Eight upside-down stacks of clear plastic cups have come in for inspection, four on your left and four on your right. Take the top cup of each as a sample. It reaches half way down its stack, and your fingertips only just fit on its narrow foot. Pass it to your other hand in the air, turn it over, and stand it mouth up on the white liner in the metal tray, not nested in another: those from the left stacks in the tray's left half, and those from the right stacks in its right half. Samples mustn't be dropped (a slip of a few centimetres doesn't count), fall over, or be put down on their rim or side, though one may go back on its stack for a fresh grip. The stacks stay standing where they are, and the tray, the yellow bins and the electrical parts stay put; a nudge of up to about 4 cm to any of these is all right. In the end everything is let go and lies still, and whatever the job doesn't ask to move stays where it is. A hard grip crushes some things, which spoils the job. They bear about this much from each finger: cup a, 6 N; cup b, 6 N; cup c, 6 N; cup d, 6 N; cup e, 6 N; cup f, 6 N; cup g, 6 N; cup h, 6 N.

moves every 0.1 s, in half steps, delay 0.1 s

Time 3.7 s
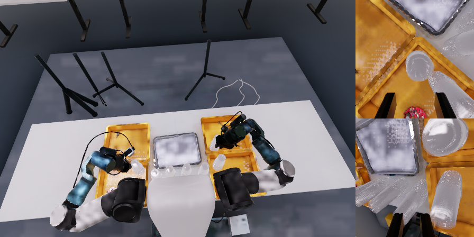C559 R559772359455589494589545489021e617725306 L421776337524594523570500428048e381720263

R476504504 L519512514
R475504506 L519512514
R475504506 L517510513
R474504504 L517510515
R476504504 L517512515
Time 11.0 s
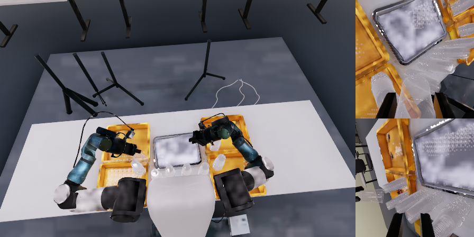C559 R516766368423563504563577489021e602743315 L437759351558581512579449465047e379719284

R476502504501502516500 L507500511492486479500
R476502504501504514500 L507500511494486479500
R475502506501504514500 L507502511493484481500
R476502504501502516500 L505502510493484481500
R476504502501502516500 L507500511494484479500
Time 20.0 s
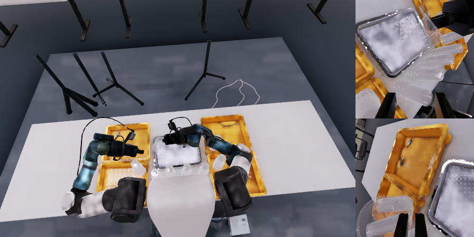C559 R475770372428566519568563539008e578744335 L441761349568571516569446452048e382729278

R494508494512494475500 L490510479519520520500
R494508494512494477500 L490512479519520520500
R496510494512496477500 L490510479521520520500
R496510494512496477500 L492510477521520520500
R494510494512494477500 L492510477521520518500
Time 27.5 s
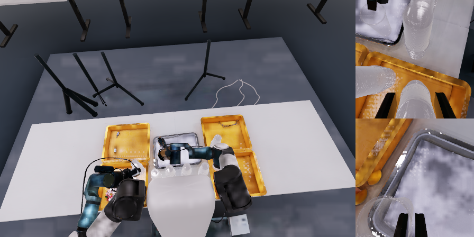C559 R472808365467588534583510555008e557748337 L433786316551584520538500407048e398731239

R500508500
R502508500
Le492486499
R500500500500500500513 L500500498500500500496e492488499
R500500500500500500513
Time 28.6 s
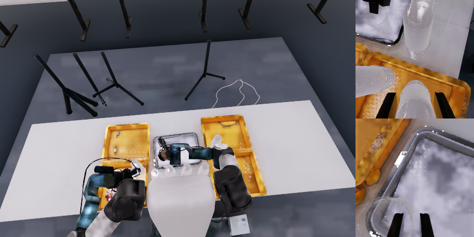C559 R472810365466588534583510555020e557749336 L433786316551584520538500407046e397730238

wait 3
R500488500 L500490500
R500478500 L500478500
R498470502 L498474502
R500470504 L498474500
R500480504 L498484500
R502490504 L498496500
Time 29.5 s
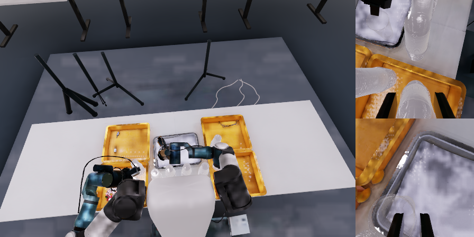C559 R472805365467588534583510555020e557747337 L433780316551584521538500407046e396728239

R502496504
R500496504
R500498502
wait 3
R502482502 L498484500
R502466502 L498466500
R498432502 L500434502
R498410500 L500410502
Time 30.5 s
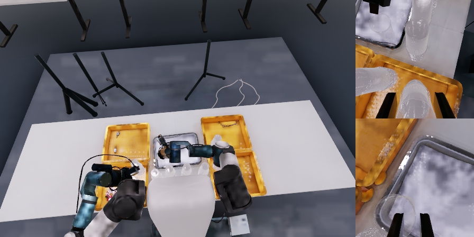C559 R472800365467588534583510555020e558746339 L433775316551584520538499408046e395726239

R496412502 L498418502
R498428502 L498432502
R498458502498500506500 L500462506496494500500e486502519
R498482502495502512500 L501486512490490497500e486508525
R502496500491504517500 L505496518485484493500
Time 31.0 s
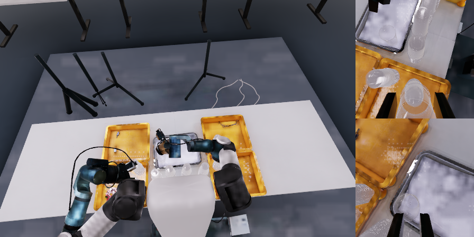C559 R471783365464587533583513554020e558741343 L433759316551584520541496409046e390722242

R502496498488504521500 L506498523481478488500
R504496500488504523500 L508500525479478486500
R502498500488502523500 L508500525479478486500
R504498500488504521500 L508498523479476486500
R504496500488504523500 L508498523481476484500
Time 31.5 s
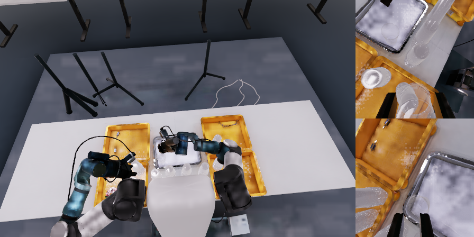C559 R471781366447581526579536549020e567744339 L435759322557581515559473424046e385720251

R502496500488504523500 L508500525481478482500
R504498502488504521500 L508500525481476482500
R502498500488504523500 L508500525483476483500
R504498500488504523500e525522468 L508500525483476481500
R506500500488504521500 L506498525484476479500
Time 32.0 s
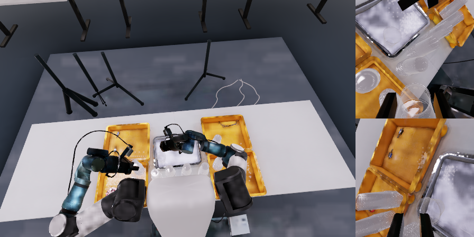C559 R471779366431570520570557543020e575748333 L437759329566573515567451444046e383719256

R504498502488506523500 L506498525486476479500
R504498502488504523500 L508500527486476479500
R504500502488504521500 L508500525488476479500
R504500504488504521500 L508498525488476477500
R504500502486504523500 L508498525488474475500
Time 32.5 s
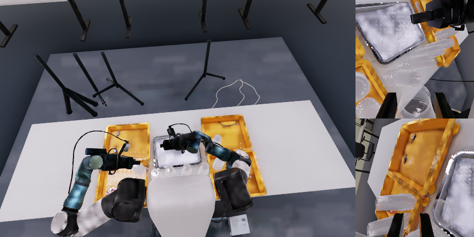C559 R471777366418555515557575534020e579751327 L439758335575562522566432466046e383722257

R506500502486506521500 L506498527490474475500
R506498502488506521500 L506500527492476475500
R504498502488504523500 L506500527492476475500
R506500504488504523500 L508498525492476475500
R506500504488504521500 L508498525494476475500
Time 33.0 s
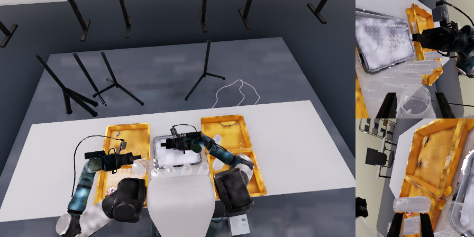C559 R471775367408538513540589524020e582754321 L441758341581547535554417487046e387729254

R504500502486506521500 L506498525496474474500e527540482
R502498502486506523500 L506498527496474474500e532542480
R500498500488504523500 L506498527498474474500
R502492504488504521500 L508496527500476476500
R504488504488504519500 L508492527500480478500
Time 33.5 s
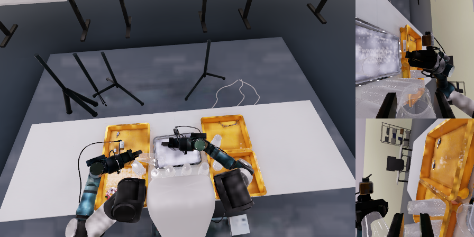C559 R472773367403520513522597513020e581758316 L442757348580530553536407499046e393737251

R504490506491504515500 L506492521501486482500
R509472513491504517500 L511478535502482480500
R515448519488504521500 L514464553502476476500
R520432526488504523500 L519454560504478474500
R520426526488504523500 L521452564506478474500
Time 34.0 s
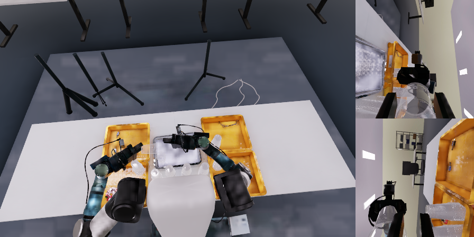C559 R475763372401504515505600504020e579760313 L445751359573514567516401504046e397743252

R518430525490504521500 L519454560508478477500
R516436523492502519500e486506499 L518456554506480478500
R509458515495502514500e486506499 L513472535503488486500
R505476510497502508500 L511484517504494494500
R502490502 L503494508
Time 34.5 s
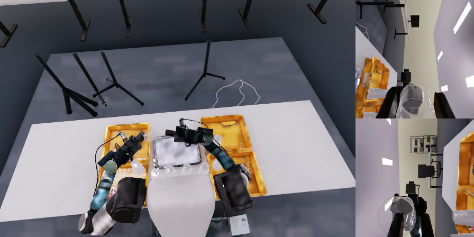C559 R479750376402492518492600498020e578760313 L448742370563501577501400501046e398747258

R500496500 L502496502
hold
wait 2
R494496498 L506494502
R490492495 L510492503
R479486492 L520486506
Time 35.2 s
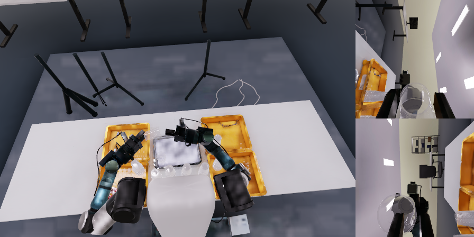C559 R478749377402491518490600497020e578760313 L449741371562500578500400500046e398747259

R471480490 L527480508
R477482490 L526482506
R485490491 L518488503
R492498495 L508494501
L504498500
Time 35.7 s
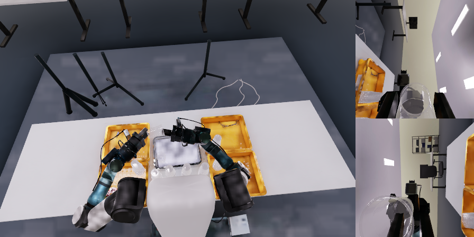C559 R474745375402491518490599497020e577760315 L454737373562500578500400500046e393743263

R500500500500500500488
R500500500500500500488
R500500500500500500494
hold
hold
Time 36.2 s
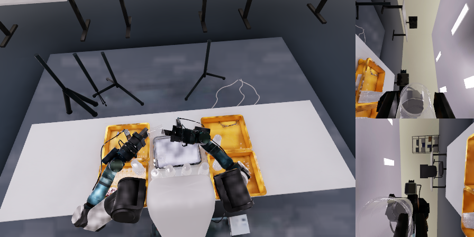C559 R474745375402491518490599497008e577760315 L454737373563500578500400500046e392742263

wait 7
L500500500500500500504
hold
hold
hold
hold
hold
R504500500 L494500498
R508500503 L488500497
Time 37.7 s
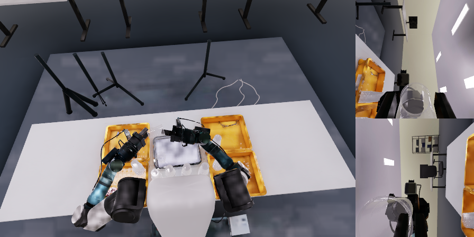C559 R474745375402491518490599497008e577760315 L454737373563500578500400500048e392742263

R512500505 L478500498
R515502507 L474500498
R509508507500500494500 L482504495498508504500
R504514506503500488500 L491508491495516508500
R500516504507500483500 L497510490495524514500
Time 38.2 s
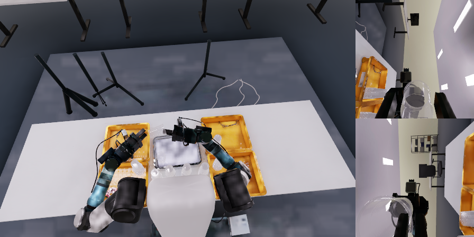C559 R476745376402493517493600498008e579759316 L450738371566502575502400501048e394744262

R498518502510498479500 L501514486495530518500
R498518504510498475500 L501514484496532520500
R498518506510498475500 L499514484496532520500
R498516504512498475500 L499514484498534520500
R496518504512498477500 L501514484500534520500
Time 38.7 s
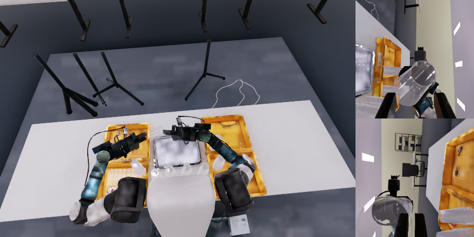C559 R475750377402513516514599505008e584752323 L451743367583518553520402503048e389739270

R496518504512498477500 L503516484500532520500
R498520504510498475500 L503516482500532520500
R498518502510496475500 L501514482502534520500
R498516504510498477500 L501514482502534520500
R496518504510498477500e490486519 L501516484504534520500
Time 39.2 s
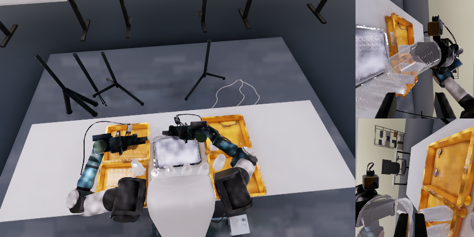C559 R474756378407532517535593514008e585745330 L451747362590534526537408493048e385734282

R496518504512498475500 L503516482505534518500
R496516504510498477500 L503516484507534519500
R496514502510496477500 L501516484509534519500
R496518504510498477500 L501514482509532519500
R496518504510498477500 L501516482509534519500
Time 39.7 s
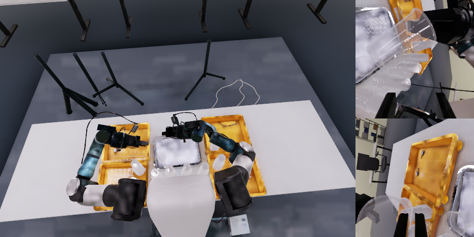C559 R474761379416551519554581523008e582741336 L452751357587550500548416474048e384729294

R496516502510496477500 L501516482511534517500
R494516504510498477500 L503516484513534515500
R496518504510498477500 L503516482513534515500
R496518504510498477500 L503516482513534515500
R496518506510498477500 L503516482515534513500
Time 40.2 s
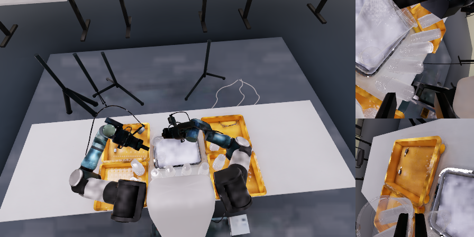C559 R474766380430568524571563531008e577736342 L451756352573565480548429448048e386726304

R494518504510498477500 L503514482515534513500
R496518504510498477500 L503516482515534511500
R496516504510498477500 L505516482517534511500e500476520
R496518504510498475500 L506516480517536509500e497472518
R494518504510498477500e459496511 L502514480517536509500
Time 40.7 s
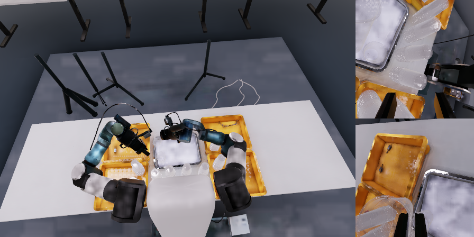C559 R474771381445578529582544537008e570733346 L452760348559575471537442427048e387724309

R494518504510498477500e459496509 L501516482517534509500
R496518504508498477500 L503516482519534508500
R496516504508498477500 L504516480520534506500e496480506
R496518506510498477500 L504516480520534506500e494474506
R494518504510498479500 L499516482520534506500
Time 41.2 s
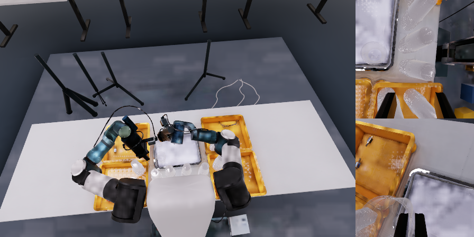C559 R473776383464586536589520541008e560731349 L452765343542585469513461409048e387721311

R496518504507498483500 L503516482520536504500
R494518504505498490500 L503516482520534502500
R496518504502500494500 L504516480518534499500
R496518504 L504518480518534497500e492486493
R496518504 L504516480520534498500e491484491
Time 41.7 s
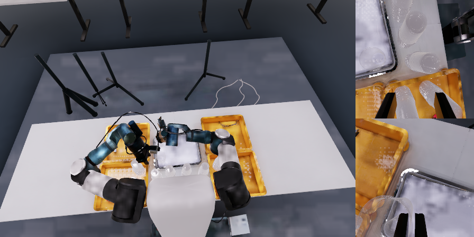C559 R472780384472588539590510542008e554730349 L453770339533591474483479404048e386719310

R496512502 L499508488512520501500
R498514500 L501510488510518499500
R496516502 L503512486514524497500
R498516500 L503510486510520497500
R498514500 L501508490508518497500
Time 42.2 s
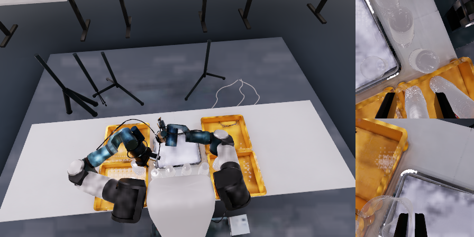C559 R472783385472588539590510542008e553731349 L453772336529593479465490407048e385718309

R498514500 L501510490510518497500
R498514500 L503510488510518497500
R498512500 L503506490506514496500
R498510500 L501506492504508498500
R498510500 L501506492504504498500
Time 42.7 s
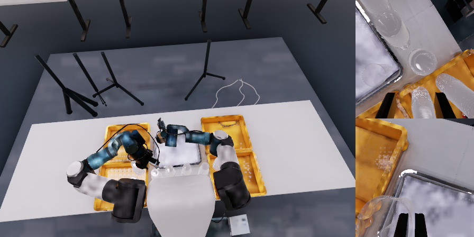C559 R471785386472588539590510542008e553732348 L453774334529594482452498413048e384718306

R498512500 L501506490502504498500
R498512500 L501506492
R498510498 L502506494502504500500
R498508498 L502504494
R498508498 L503504492
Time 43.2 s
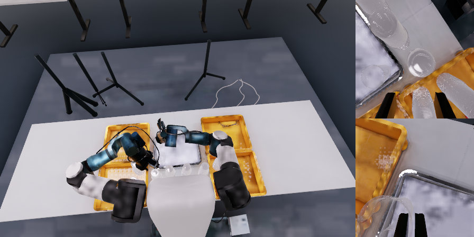C559 R471787386472588539590510542008e552732348 L453776333529594483450500414048e383718305

R498508500 L503504492
R498508500 L501504492
R500508500 L500504494e500512494
R500508498 L500504494e500512494
R500508498 L504504494
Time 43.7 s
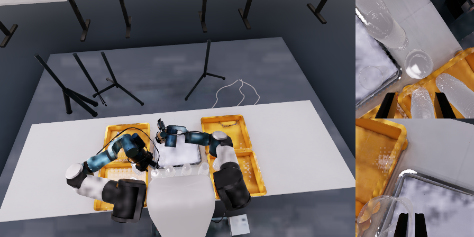C559 R471788386472588539590510543008e552733348 L453777332529594483449500414048e383719304

R498506498 L502504494
R498506500 L504504494
R498508500 L502504494
R498508500 L502502494
R498508498 L502502494
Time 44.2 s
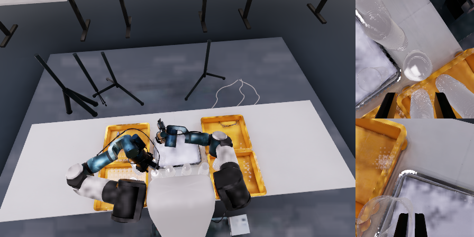C559 R471789386472588539590510542008e552733348 L453777331529594483449500414048e383720303

R498506498 L502504494
R500506498 L502504494
R500504498 L502502496
R500504498
R500504498
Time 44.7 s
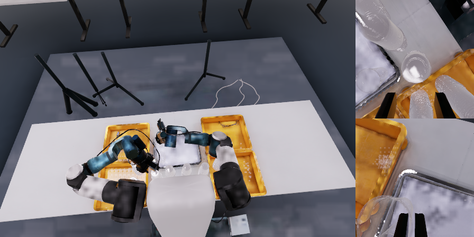C559 R470789386472588539590510542008e551733347 L454778330529594483449500414048e383720303

hold
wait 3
R500504500 L504502496
R500508500 L508502495
R500516500 L515504491
R500522500 L519506489
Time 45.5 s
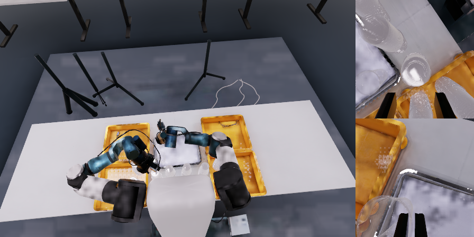C559 R470791386472588539590510543008e551734347 L455779329529594483449500414048e384721303

R500526498 L519508487
R500526498 L519508487
R500526500 L521506488
R500526500 L521506488
R500524498 L519506487
